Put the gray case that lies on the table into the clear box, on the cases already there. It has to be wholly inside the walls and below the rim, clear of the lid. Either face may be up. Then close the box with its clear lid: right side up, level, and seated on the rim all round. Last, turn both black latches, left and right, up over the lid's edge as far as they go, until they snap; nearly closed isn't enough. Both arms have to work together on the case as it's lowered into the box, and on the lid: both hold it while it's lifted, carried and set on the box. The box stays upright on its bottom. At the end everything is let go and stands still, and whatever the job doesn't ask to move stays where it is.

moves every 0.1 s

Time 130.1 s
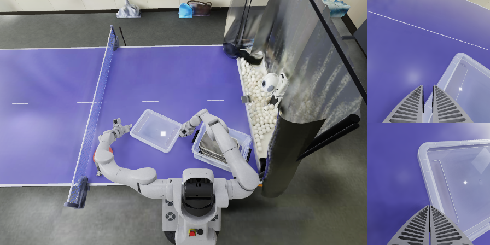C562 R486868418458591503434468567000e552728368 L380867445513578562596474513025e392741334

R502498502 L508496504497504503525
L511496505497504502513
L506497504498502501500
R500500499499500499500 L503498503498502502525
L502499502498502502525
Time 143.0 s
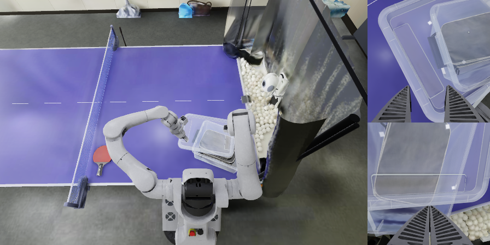C562 R592821393518597515520481596000e565663338 L495819392519598508576491436074e413701354

R512498487499503500500 L527498493499503498500
R518498482498504499500 L532498492499505498500
R522498477497506498500 L537498492499506497500
R512498486498503499500 L526499493498503497500
R511498486499504500500 L526499493499503498500
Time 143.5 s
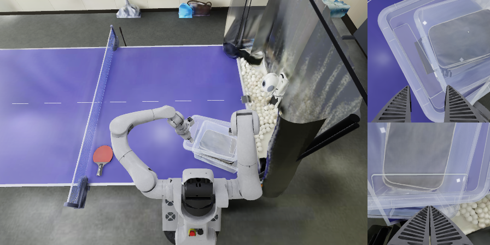C562 R601821383522597509527485595000e568662337 L505820390519598507571491430074e420701358

R517499481498505500500 L532498492499504498500
R519499480497505499500 L534498491499505497500
R512499486498503499500 L527499493499503497500
R508504488499502500500e512500500 L523502493498502498500
R507507490499502500500e514502503 L523504494498502498500
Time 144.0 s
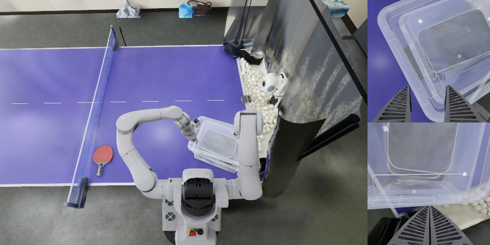C562 R610821375525597504534487593000e571661336 L514820388519598506566491425074e427701362

R506508491499502500500 L521505494499502497500
R504507493499501501500 L519504494499501497500
R503506495499501501500 L517503494498501497500
R501505497 L515502495498501498500
R500504498500500500500 L513501494
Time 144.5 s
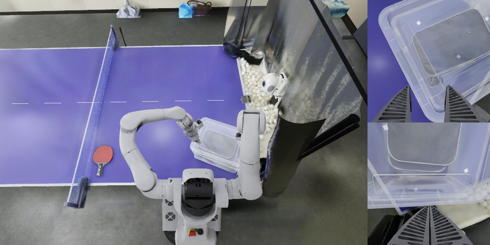C562 R613824371526596501537489592000e574663338 L518823387520598505564491424074e431703364

R499504498 L513500493
R499504498500501501500 L513501494499501497500
R499504499 L513501495499500497500
R499503500 L513500495
R497502501 L511499495
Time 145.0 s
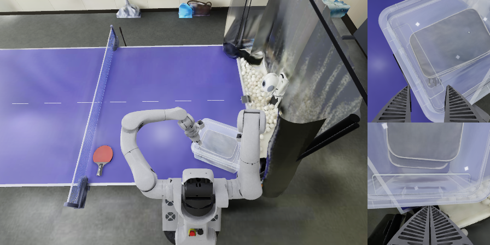C562 R615825370527596500538489592000e575663339 L520824387520598505563491423074e432703364

R496501502 L509499495
R495501502 L509498496
R495501502 L509498496
R495501503 L508498496
R495501503 L508498496
R495501503 L508498496
R495501503 L508498496
R495501503 L508498496
R495501503 L508498496
R495501503 L508498496
R495501503 L508498496
R495501503 L508498496
R497503501 L510500494500500498500
R499505499 L512501492502500497500
R498509499 L511503492502500497500
R495512501500499501500 L508505494
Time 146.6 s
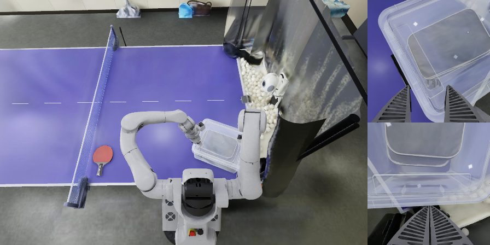C562 R617827368527596500538489592000e576665340 L522825385521597508562493422074e431704365

R494513502 L507508496
R493513503 L507510497
R494513503 L507511496
R494514503 L507511496
R494512503 L507510496
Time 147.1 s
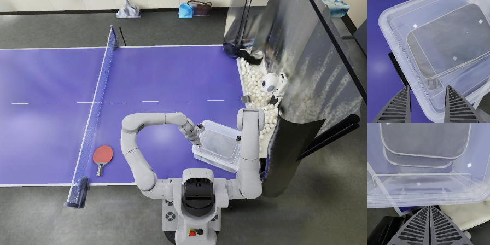C562 R616833368528596500538489592000e577669344 L521830385521597508562493422074e431707365

R494510502 L508508496
R494507503 L508504497
R494505503 L507502497
R498503503500500501500e496502503 L502500498
R501502502e497502502 L497500500
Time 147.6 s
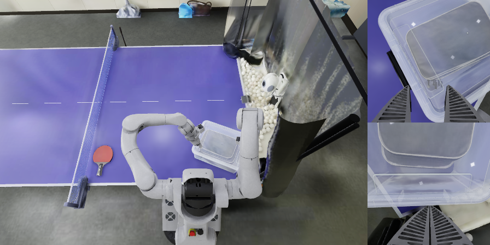C562 R616835368527596499538490592000e577670346 L521832385522597508563492422073e431709366

R504498501 L495497500
R506495500 L494495500
R505486500 L496486500
R502477501 L499477500
R502481503498500500514 L499484505503507498491
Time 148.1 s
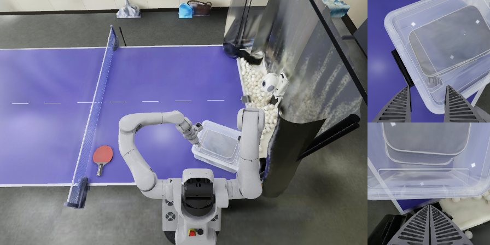C562 R617830367526596498539492592001e576668344 L519827386524597508561492421070e427707364

R502490503495501501513 L497494512507514497491
R503495503493501502525 L495501510506516497489
R503497501492502502516 L495504507506516497493
R503497500492502502522 L495505507506516497489
R504498500492502502516 L495504506505516497493
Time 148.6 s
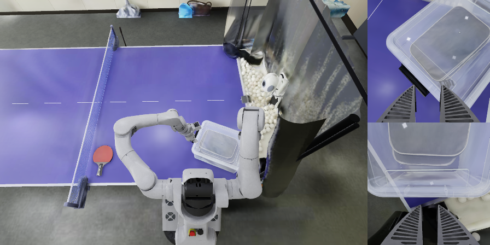C562 R617828368522597486542504591031e577669345 L517826394531594514538501408052e420710361

R504498500492502503522 L495504507506516497489
R504498500493501503516 L495504507506516497493
R503499500493501503522 L498503507506516496489
R502499500492501503516 L498502508506516496493
R502499500492502503522 L499501509507517496488
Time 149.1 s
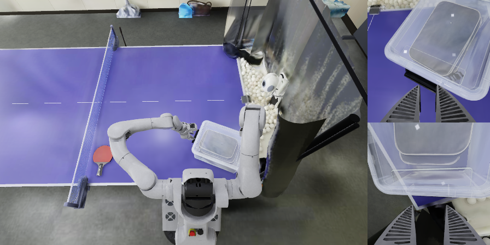C562 R617827368515594471544520587067e581675350 L513829400539591516507514401030e412713357

R502500499493502503516 L499500511507517495493
R503500499493502503522 L499500510507517495489
R503500499492501504516 L498500513507516496493
R503500500492501504522e505518512 L498500513507516496489
R503500499493501504516e504519511 L497501513507517496494e491513494
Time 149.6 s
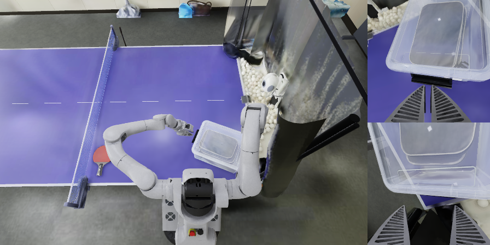C562 R617827367507590458546535582101e586683355 L512829407549586515479528407009e407714353

R501501500493501504522 L496502512507516496490e492515495
R500501500493502504516 L496507508505514496493
R501501500496502503509 L497505504503510498500
R502505500 L499505500501505499500
R502507500 L501505497
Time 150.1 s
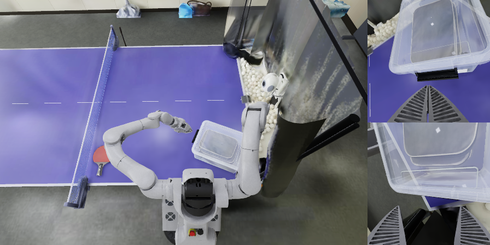C562 R617828367501587451546543578118e589690358 L510831411555583512465536414000e406718353

R502507499 L501506496
R501506500 L501505498
R501506501501499501500 L502505499
R501507501 L502505498
R501506501 L502505498
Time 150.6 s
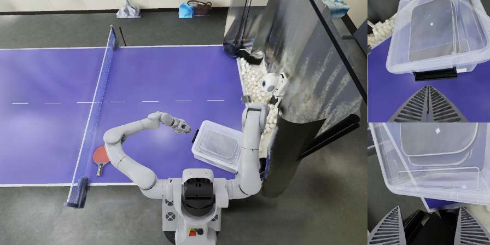C562 R617830367501587451545543578118e589692358 L510833411555583512464536414000e406719353

R501504500 L501503498
R500502501 L501501498
L501501498
L501501498
L502501499
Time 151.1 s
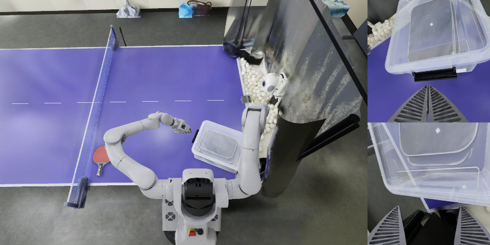C562 R617831367501587451545543578118e590692359 L511833411555583512464536414000e406720353

L501500499
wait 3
R502509500501500502500 L501507500
R503518500501500503500 L501515500
R503521497 L502521499
R502521496500500502500 L504522497
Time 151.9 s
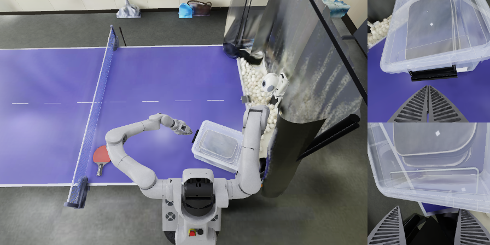C562 R618838367498588453544543579118e593696359 L511839411555582512464536414000e408723355

R500519496 L506523496
R500517496500500502500 L507523496
R498511494 L507522496
R497506491 L508521496
R497502492 L508517496e504514503
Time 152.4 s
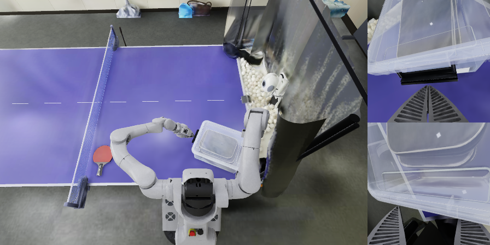C562 R617844364496588453543544579119e594700360 L515848409556582512464537414000e411728357

R498499495 L507513496e503512502
R499498497 L503511496
R500497497 L501507498
R502496498500500499500 L500503501
R505495498 L499502502
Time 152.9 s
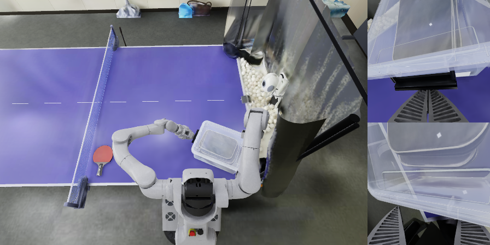C562 R616844363496588453543544579119e594699360 L517851408556582511464536414000e412731358

R506493497499500497500 L498502502
R508491497499500497500e492494501 L498501501
R507488497499500497500 L498501501
R503487499 L499501501
R501485500500500498500
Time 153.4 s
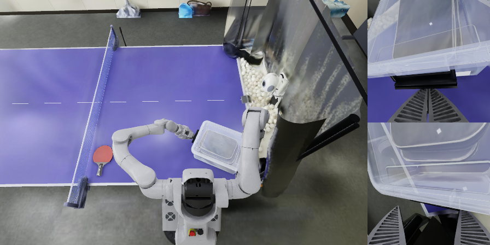C562 R618840361500588452544544579119e591696360 L517852408555583511464536414000e412731358

R501484500499501497500
R501484500
R501484500
R500483500
R500483501500500498500
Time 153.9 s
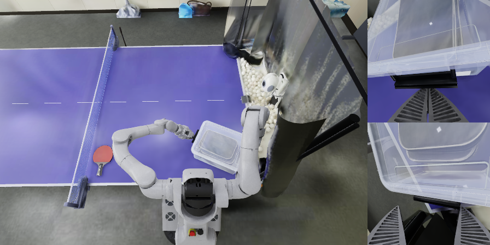C562 R617834361501587451545543578119e589692359 L517852408555583512464536414000e412731358

R500483501
R500484501
R500489501
R501491500
R501491500
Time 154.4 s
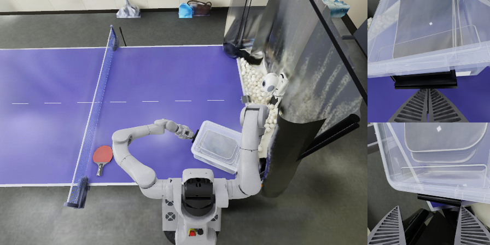C562 R616829362502587451545543578119e586688357 L517852408555583512464536414000e412731358

R501490501
R501491501
R502493500
R504494500499501498500
R506494501
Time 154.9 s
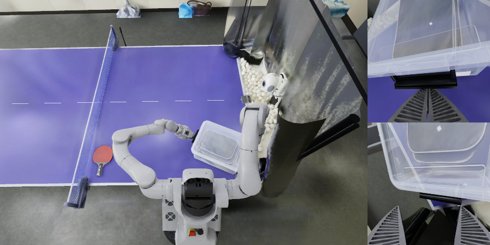C562 R616827362503587451545543578119e586687357 L517852408555583512464536414000e412731358

R506496502
R504498499
R503499498
R503499498
R503498498
R503498498
R502499499
